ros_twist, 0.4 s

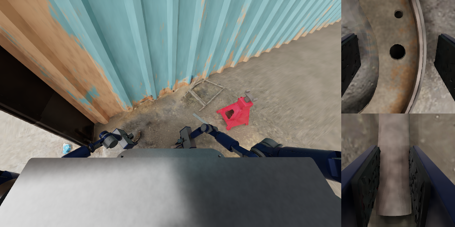R 393 -55 22, -9 49 -87, 99 17 0, 20. L 430 294 21, 22 -25 -94, -74 -68 1, 57. Base. Camera 120 0 919, 53 0 -85, 0 -100 0

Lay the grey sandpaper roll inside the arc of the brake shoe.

right_twist: {linear: {x: 0.000, y: 0.002, z: 0.001}, angular: {x: 0.00, y: 0.00, z: 0.00}}
right_gripper: {position: 0.011}
left_twist: {linear: {x: 0.003, y: -0.010, z: 0.021}, angular: {x: -0.02, y: -0.01, z: 0.01}}
left_gripper: {position: 0.056}
cmd_vel: {linear: {x: 0.000, y: 0.000}, angular: {z: 0.000}}
